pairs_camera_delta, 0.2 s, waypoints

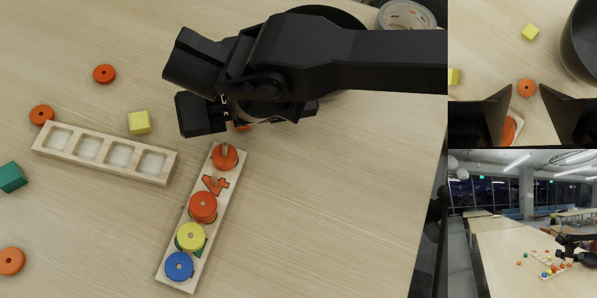R 25 -58 602, -8 1 100, 98 -18 8, 47. Camera 549, -1 -45 -89

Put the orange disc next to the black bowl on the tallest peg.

position x=+1 y=+2 z=+4 rotation rx=-0.2 ry=-0.1 rz=-0.1 grip=+1
